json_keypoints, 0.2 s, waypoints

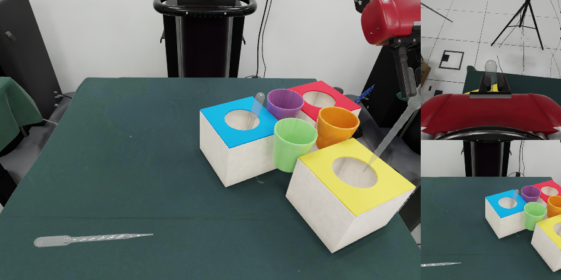R 790 229 293, 74 7 -67, 10 -100 0, 9. Camera 1070 -35 458, -75 5 -66, 4 100 2
{"arm": {"points": [702.0, 220.4, 374.0, 789.1, 243.8, 293.5, 791.9, 214.9, 293.4]}}

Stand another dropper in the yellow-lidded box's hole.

{"arm": {"points": [700.7, 220.3, 338.4, 787.5, 241.9, 257.5, 790.0, 216.9, 257.4]}}
